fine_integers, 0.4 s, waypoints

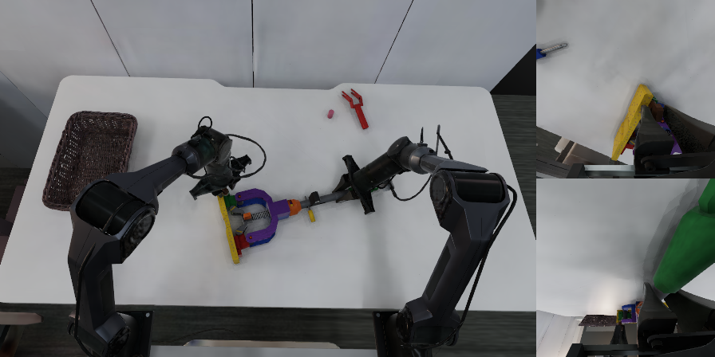R 337 -209 21, -12 52 -84, -97 -26 -2, 21. L 335 103 75, -2 -1 -100, 60 -80 0, 28. Camera -9 15 903, 41 -3 -91, -1 -100 3
33734,-20919,2093,-21638,16455,6086,2066,33524,10337,7455,29788,9854,-389,2770

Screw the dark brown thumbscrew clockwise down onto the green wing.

33663,-20963,2060,-21640,16471,6101,0,33448,10427,7446,29750,9936,-448,1837
